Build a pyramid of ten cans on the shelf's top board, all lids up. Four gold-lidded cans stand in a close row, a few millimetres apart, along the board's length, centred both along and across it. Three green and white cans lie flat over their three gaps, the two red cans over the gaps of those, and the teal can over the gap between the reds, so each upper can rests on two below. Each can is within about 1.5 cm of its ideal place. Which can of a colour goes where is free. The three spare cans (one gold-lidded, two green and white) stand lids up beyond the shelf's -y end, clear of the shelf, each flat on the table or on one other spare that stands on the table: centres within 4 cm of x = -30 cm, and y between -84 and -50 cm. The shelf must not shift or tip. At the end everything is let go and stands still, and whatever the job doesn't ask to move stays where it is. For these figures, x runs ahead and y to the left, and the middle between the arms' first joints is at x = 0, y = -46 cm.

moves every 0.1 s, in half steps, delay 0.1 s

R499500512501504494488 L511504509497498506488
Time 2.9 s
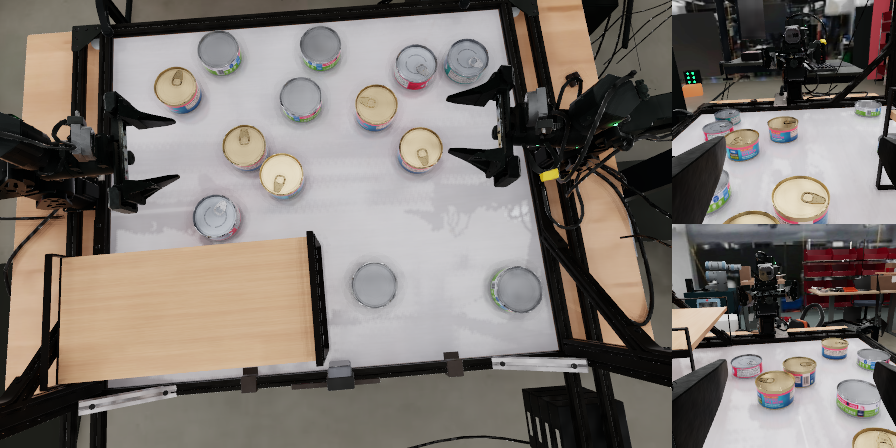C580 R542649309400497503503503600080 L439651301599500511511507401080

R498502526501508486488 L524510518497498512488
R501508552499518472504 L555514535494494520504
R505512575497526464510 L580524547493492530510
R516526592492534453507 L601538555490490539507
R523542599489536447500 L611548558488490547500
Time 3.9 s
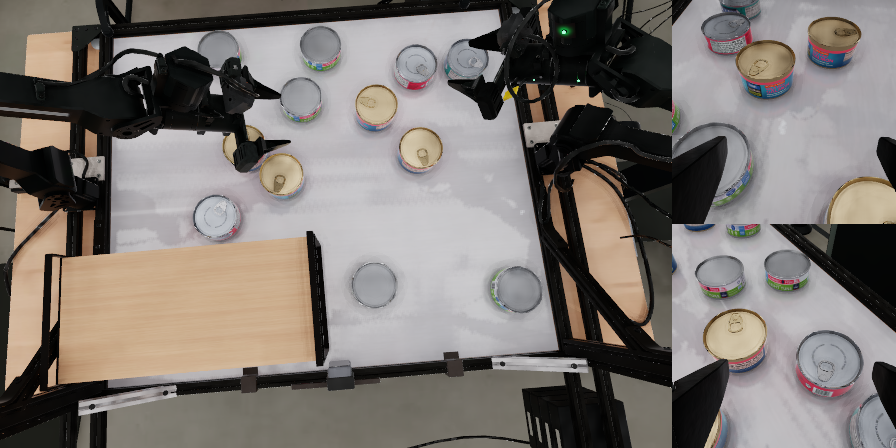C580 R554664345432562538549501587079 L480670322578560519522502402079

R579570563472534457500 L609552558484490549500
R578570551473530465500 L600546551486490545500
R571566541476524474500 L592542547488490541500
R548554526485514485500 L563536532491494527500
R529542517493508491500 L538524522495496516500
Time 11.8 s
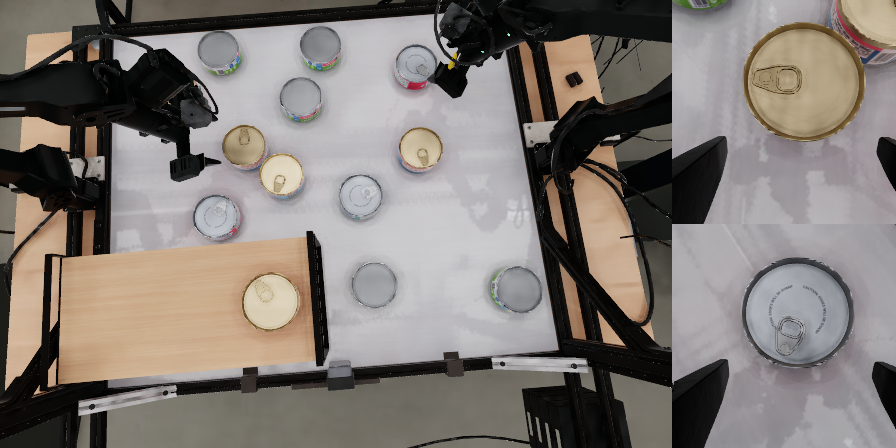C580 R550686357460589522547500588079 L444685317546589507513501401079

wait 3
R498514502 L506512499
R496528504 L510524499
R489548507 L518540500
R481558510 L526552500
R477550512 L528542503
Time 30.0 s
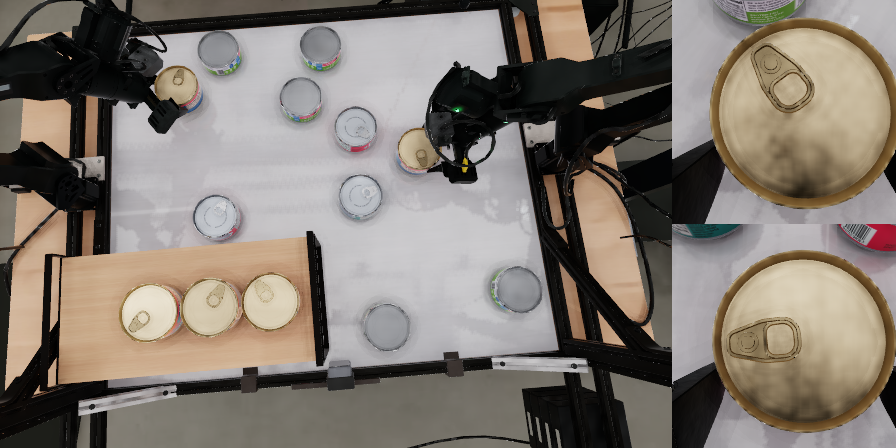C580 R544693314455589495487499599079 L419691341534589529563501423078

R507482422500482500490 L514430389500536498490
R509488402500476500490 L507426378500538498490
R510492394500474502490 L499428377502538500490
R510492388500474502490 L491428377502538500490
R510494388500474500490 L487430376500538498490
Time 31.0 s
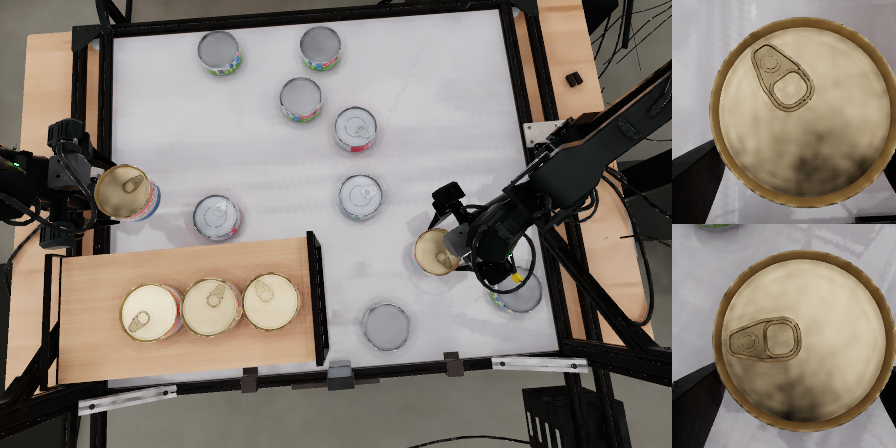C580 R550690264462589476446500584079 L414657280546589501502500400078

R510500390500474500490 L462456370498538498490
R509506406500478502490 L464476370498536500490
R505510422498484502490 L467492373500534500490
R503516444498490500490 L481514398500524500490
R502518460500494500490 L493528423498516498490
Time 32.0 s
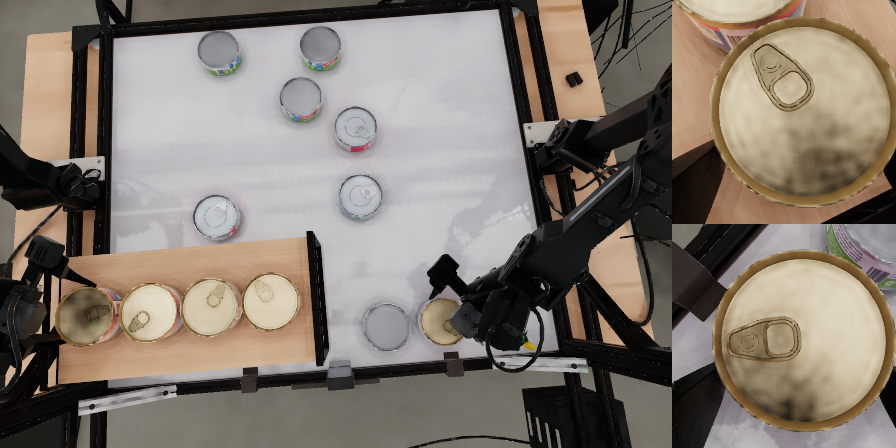C580 R552696237467589469430499572079 L406659239544589485466501406078

R500502498
R502504500
hold
hold
hold
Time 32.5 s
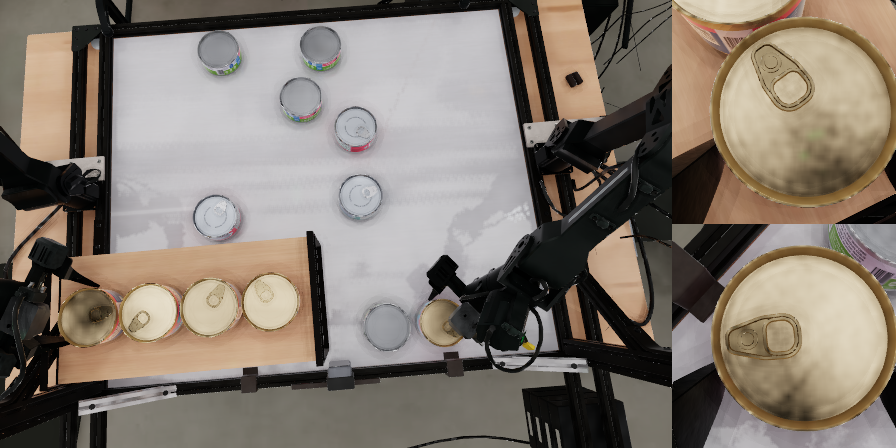C580 R552697237467589469430500571080 L406660239544589485466501406079

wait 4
R502496504 L490490501
R505492507 L477480506
R509486509500494502500 L476458516500498500500
R511484511498488502500 L482444526500494500500
R513482513498480502500 L513454553500486500489
R515482515498472502500 L541470576500480500489
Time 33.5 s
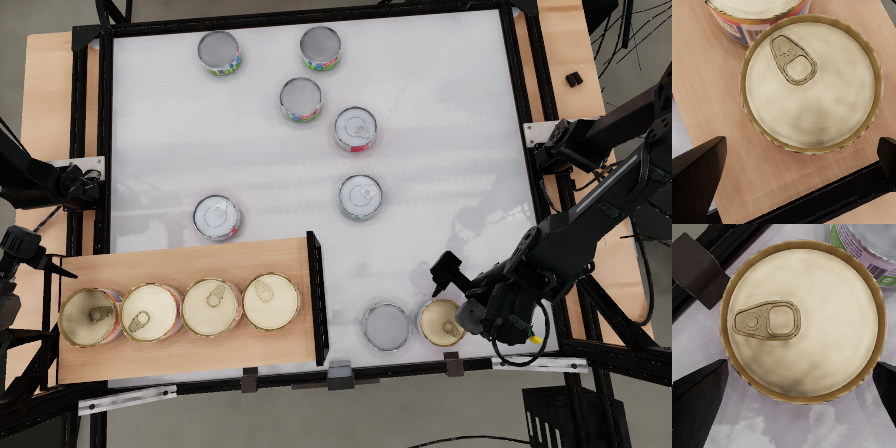C580 R554694239468589466426499567080 L403652243544589487469501405077

R516480518498462502500 L565494598500478500504
R520484520498454502500 L576512611502480500509
R522484520498448502489 L582524616502478500506
R524486522498446502489 L580528612500480500500
R524486522496444502504 L580534612500480500500
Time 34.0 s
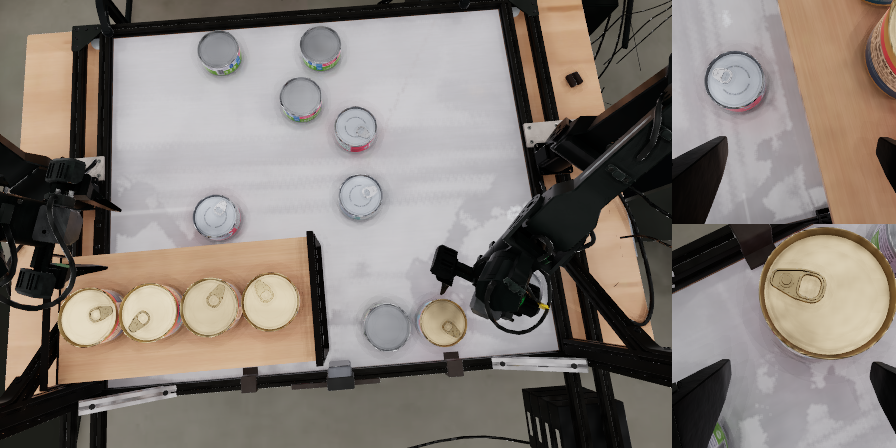C580 R558690243482588455407500536073 L420652268545589496488502401078

R524488524496444502509 L580536612500482498500
R526490522496444502507 L578540612500482498500
R526490522496444502500 L574540613500482500500
R528490523496444500500 L572542613500482500500
R528490523496444500500 L572544613502484500500
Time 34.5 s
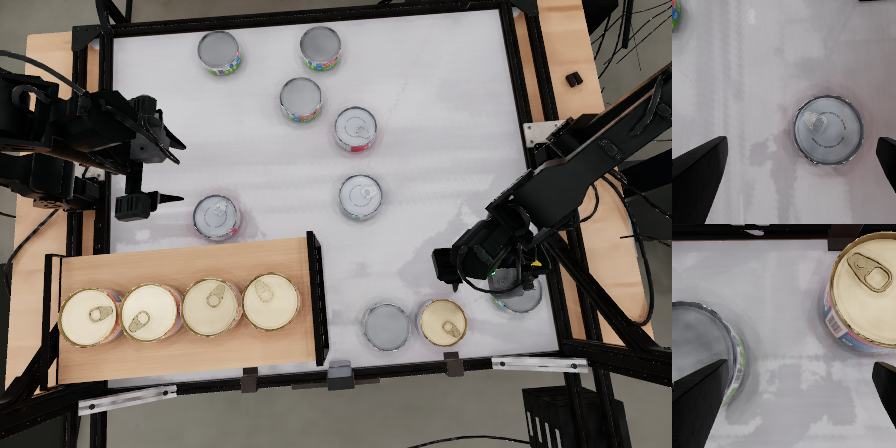C580 R564687250506585448401500488079 L440662296546589502504500400078

R530492525496446500500 L572548613502484500500
R532492523496446500500 L574546613500484500500
R530494521496452498500 L572548615500482500500
R528494519496458498500 L570550613500484500500
R527496514498468500500 L567548603500486498500
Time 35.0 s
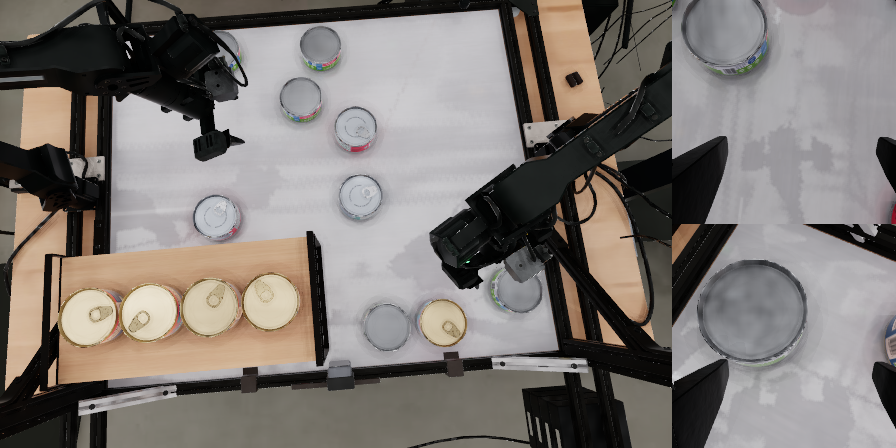C580 R572685255530583453416500446079 L458675325544589509519501402078

R525496510498476500500 L564548594500486498500
R518500506500486500500 L549540561500490500500
R514502501500494500500 L533530535
R508502501 L515514513
L504504504
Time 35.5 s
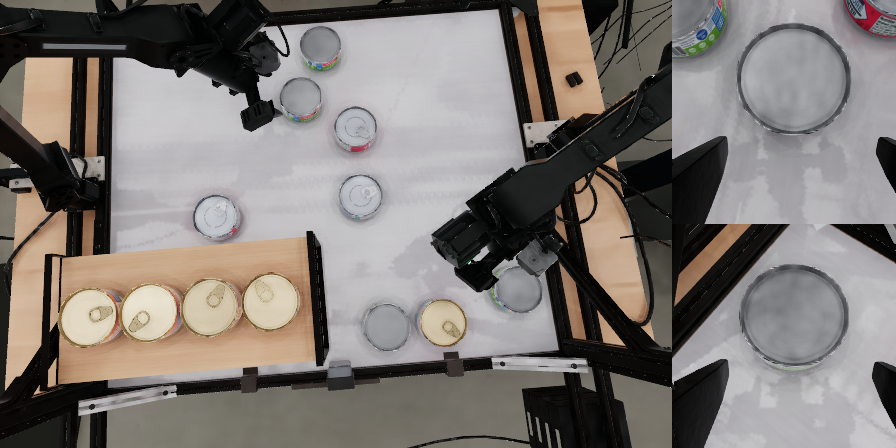C580 R577685257537583458425500434079 L470685341543589512527500404078

hold
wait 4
R504514496 L504514502
R507526493 L510526503
R515548485 L518546504
R520560480 L526560506
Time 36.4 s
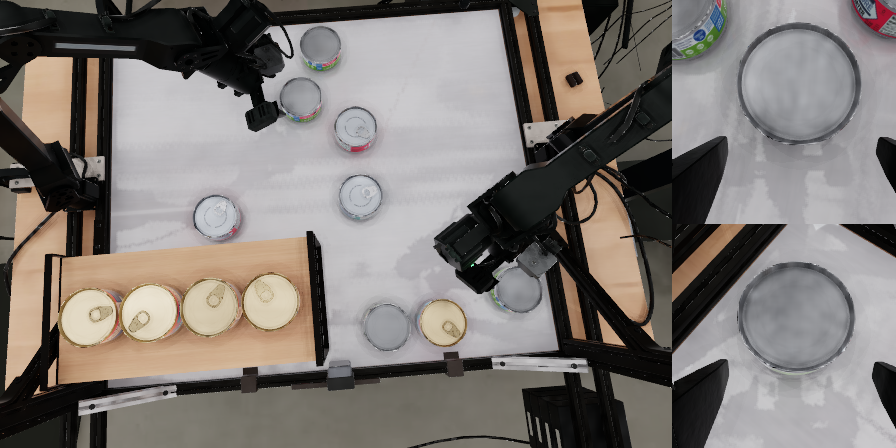C580 R578689256537583458425500434079 L472689341544589512526500404078

R520552478 L526552506
R516538479 L525536508
R514522483 L523520508
R513512487 L520512506
R509506493500498500460 L512504505500500498460
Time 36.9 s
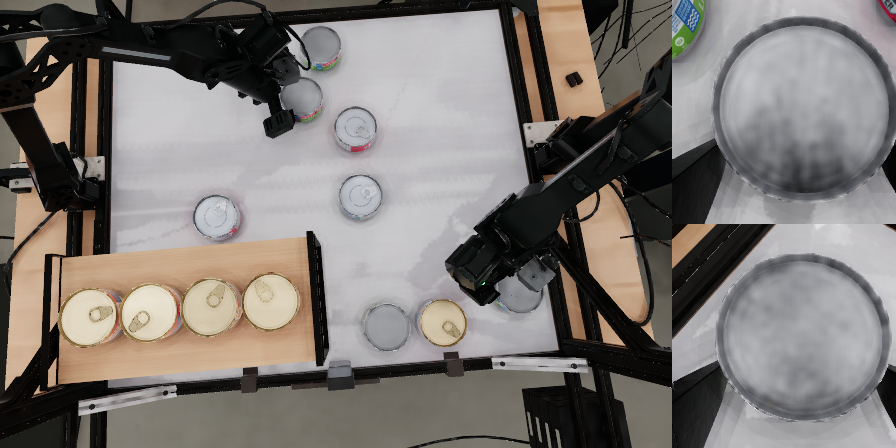C580 R582699251537583458425500434079 L478699343543589512526500404078

R502502496500498500460 L506500503500500498460
R502502500500500500460 L502500500500500500460
R502502500500500500460 L500500500500498500460
R500502502502500500460 L502500500500498500460
hold
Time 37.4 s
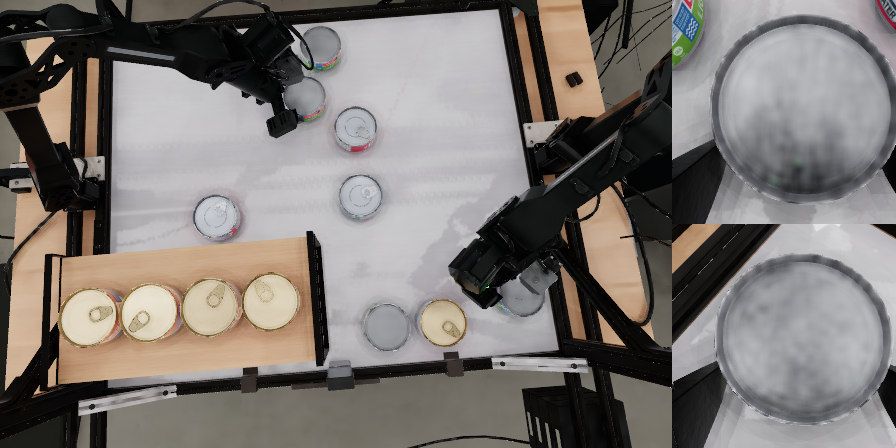C580 R583699250537582457425500434079 L479699343544589512527500404078

hold
hold
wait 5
R500494500 L500486498
R500490498 L498470496
R490484497498504500490 L498442480500504500490
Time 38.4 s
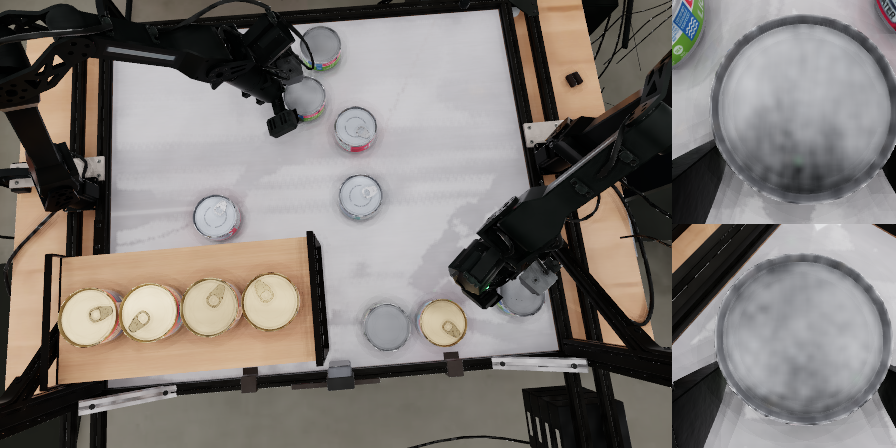C580 R583699251537583458425500434079 L479698343543589512527500404078

R482482494498508500490 L497418464502506498490
R477482488498518500490 L492404433500510498490
R473484484498524500490 L488400411500514500490
R472484479498536500490 L484406394500518500490
R470482475496542502490 L482414390500518498490
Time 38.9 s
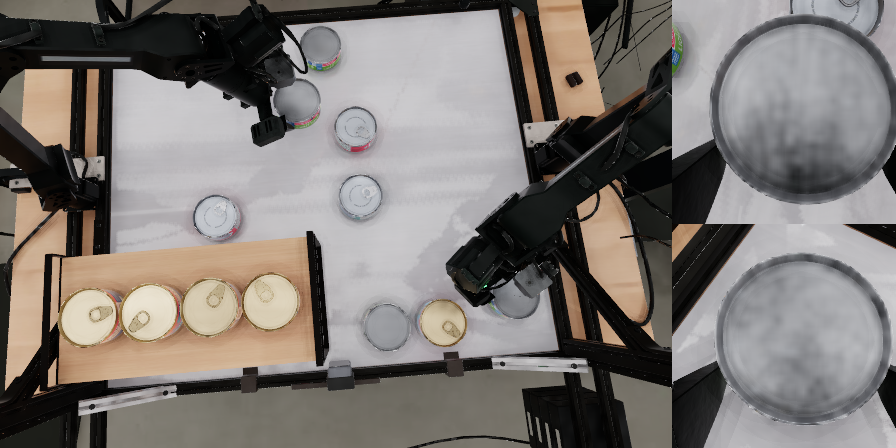C580 R579696249532583454417501444079 L477677328544589509519500402078

R478484474498546500490 L480424384500520498490
R482486474498544500490 L479428380500522500490
R488492475498536500490 L477436375500522500490
R490496477498530500490 L475440373500522500490
R492504479498522500490 L475446373500524498490
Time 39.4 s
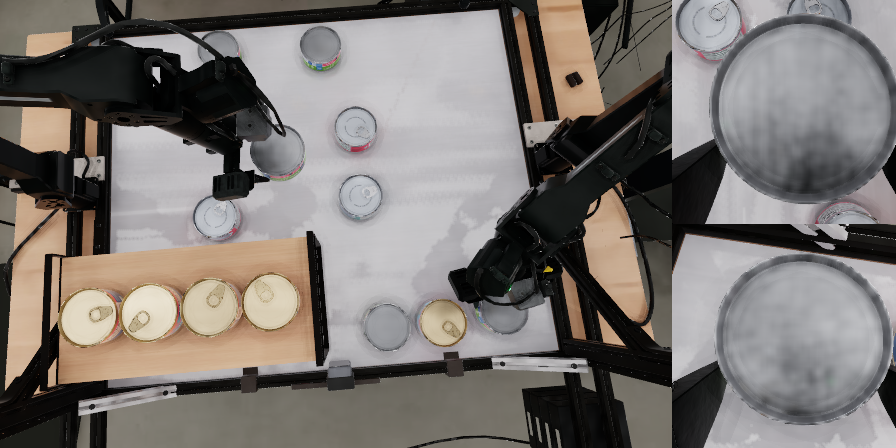C580 R574694243513583446403500477079 L472659298545589501500500400077

R496512482498516500490 L474450371500526498490
R497516488498508500490 L474456369500526498490
R499514494 L474460367500526500490
R498514496 L474468369500524500490
R500512496 L476476371498524498490
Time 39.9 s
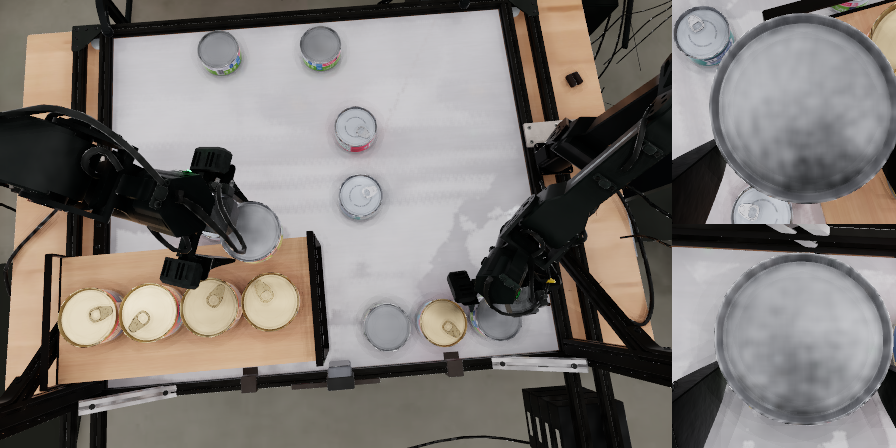C580 R573698241508583445401500486079 L465648265544589491478501402077

R500506496 L481494398498520498490
R500504498 L485506422500516500490
L492522455500508500490
L496526476
L501524492
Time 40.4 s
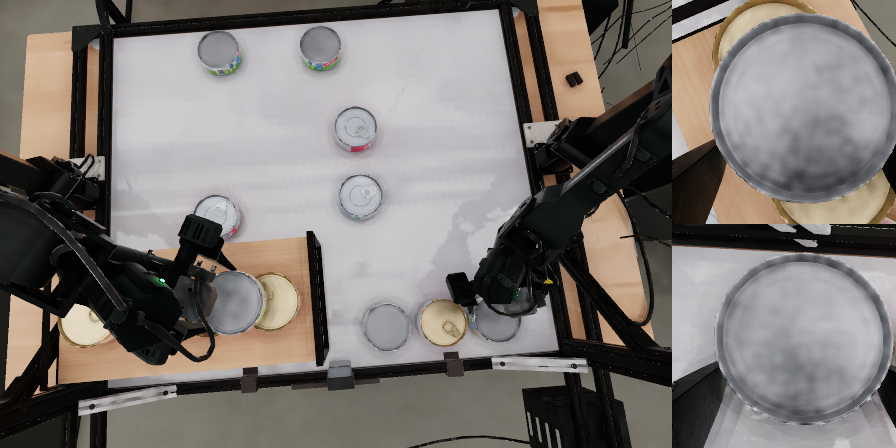C580 R573699240508582444401500486079 L461649244543589485465501406077

L500516496
R500502502500502500514 L500510498500502500514
hold
hold
hold
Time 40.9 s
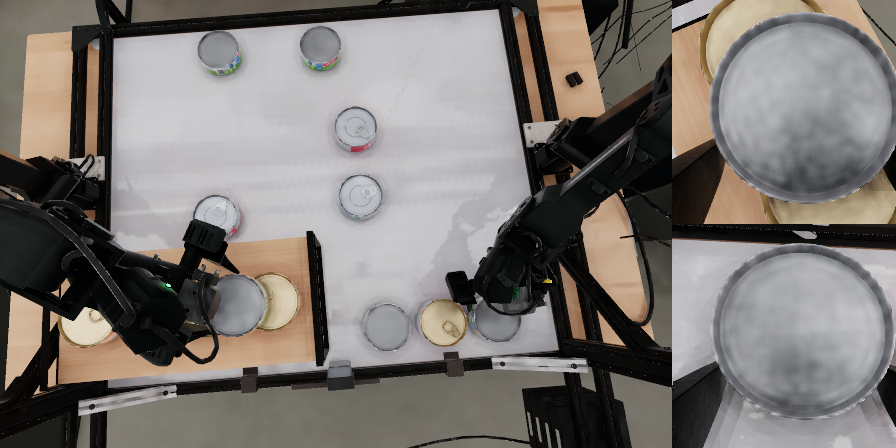C580 R573700241507583445401499487080 L461652244543589485465501406079

hold
hold
R500498496
R500498498
hold
hold
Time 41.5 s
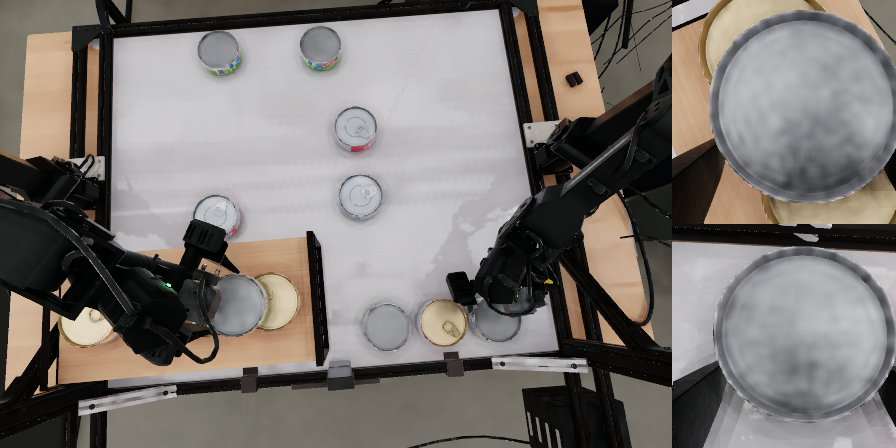C580 R573699240507583444401500487080 L461652244543589485465501406079

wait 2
R500498504 L488492505
R499496508 L477484508
R499490512 L469464527500494500500
R498486518 L466452543500490500500
R498478522 L482456585500482498489
R500474524 L498474614500478500489
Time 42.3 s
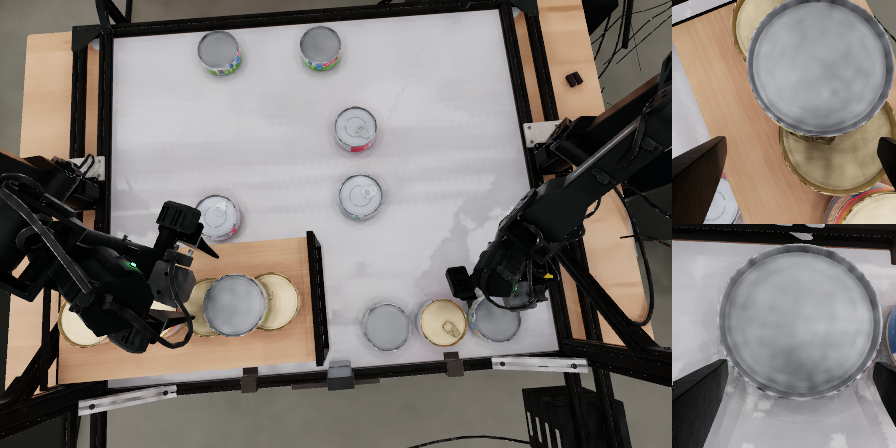C580 R573697243507583444401499487080 L455645251544589486469500405077

R497466530 L512496636500474500504
R497462536 L519512638500474500509
R495464538 L525524639502472500506
R495470538 L528530637502474500500
R497476534 L530536633500476500500
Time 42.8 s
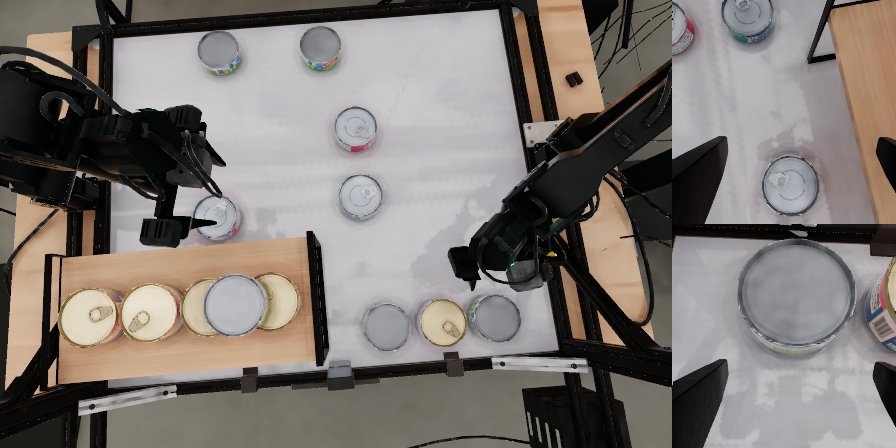C580 R572688251507583444401500487080 L459646284546589497492501400078

R499482528 L532540633500476500500
R500486518 L532546631500476500500
R499490510 L532548631500476500500
R500496504 L534550630500478500500
L534550630500478500500
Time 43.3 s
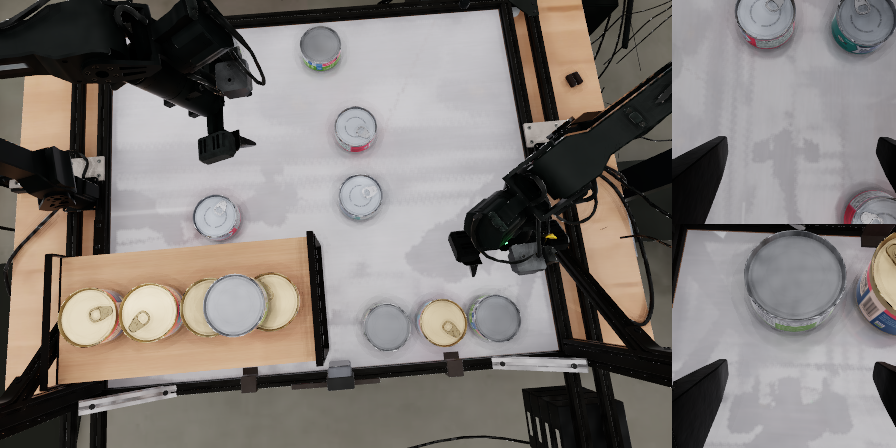C580 R571685256507583444401500487080 L467657318545589507513501401078

L534552630500478498500
L535554628502478498500
L535558628502478500500
L533562625500478500500
L530562615500482498500
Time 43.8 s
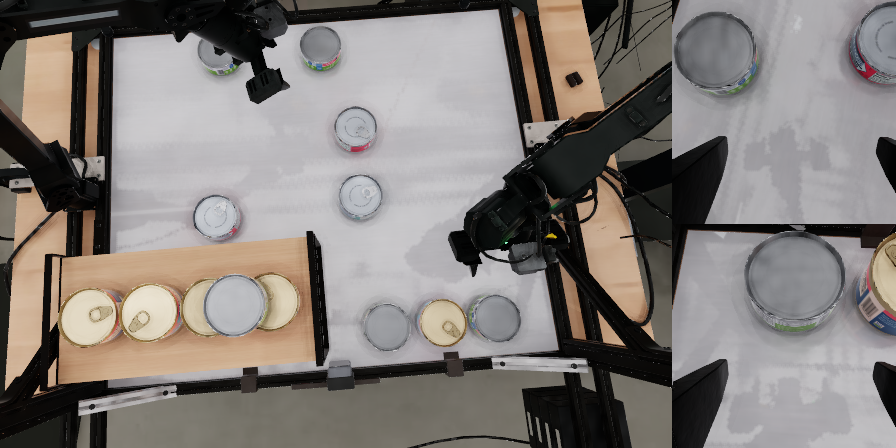C580 R571684256507583444401500487080 L476672349543589515532500405078

L529562603500484500500
L520548570500490500500
L512536543500494500500
L506518519
L503504506
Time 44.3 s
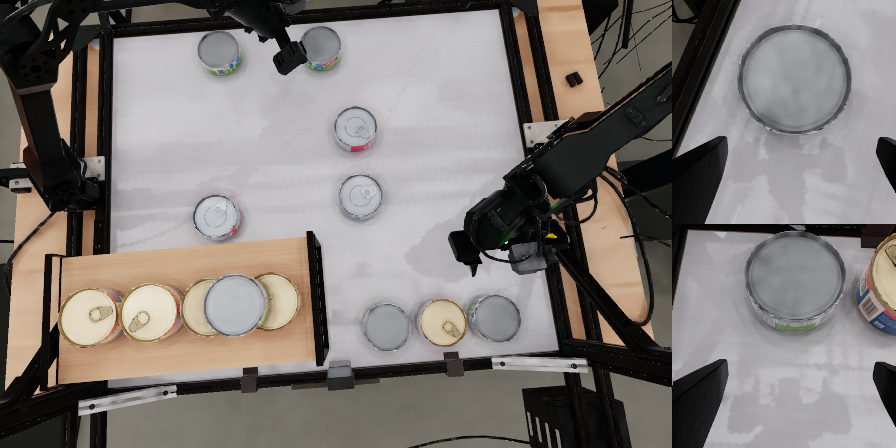C580 R571684256507583444401500487080 L480685368541589519541500409078

hold
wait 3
L506512503
L510528505
L516548505
L521558510
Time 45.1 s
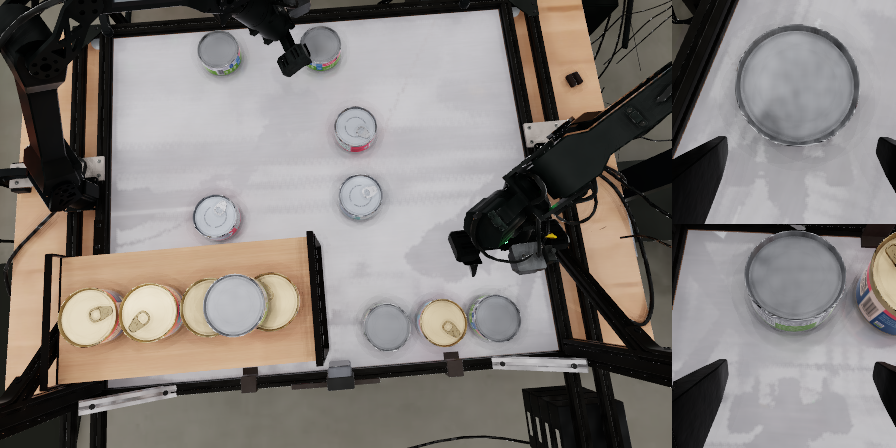C580 R571684256507583444401500487080 L482689369541589519541500409078

L523552510
L525536510
L521520510
L517512510
L512504505500500500460
